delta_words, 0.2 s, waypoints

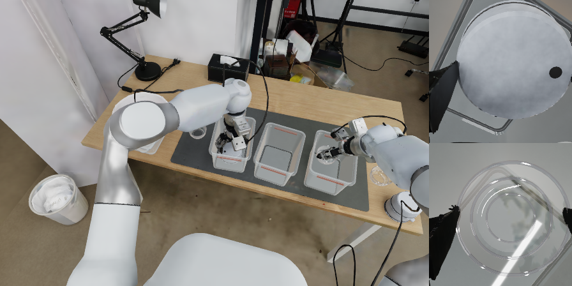R 446 861 559, -13 90 41, 95 0 32, 79. L 62 851 571, 0 100 0, -95 0 -32, 82. Camera 924, 0 81 58, 100 1 0

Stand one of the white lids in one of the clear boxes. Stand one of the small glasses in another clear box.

R left 2 down 23 tipaway 0 close 41 L left 1 down 29 near 3 tipaway 0 close 41
